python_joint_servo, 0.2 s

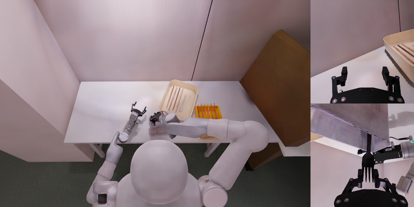R joints 131 30 -121 -115 -39 -24 33, 454 2 230, 57 37 -73, -61 79 -8, 22. L joints -13 23 26 -94 -11 2 -1, 588 97 137, 90 -43 8, -39 -88 -26, 69. Camera -81 16 1206, 54 -2 -84, -4 -100 0
right.servo_j([2.281, 0.529, -2.104, -2.013, -0.689, -0.411, 0.584])
right.gripper.move(0.022)
left.servo_j([-0.224, 0.409, 0.446, -1.641, -0.195, 0.030, -0.025])
left.gripper.move(0.069)

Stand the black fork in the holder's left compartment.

right.servo_j([2.245, 0.504, -2.123, -2.003, -0.706, -0.392, 0.585])
right.gripper.move(0.011)
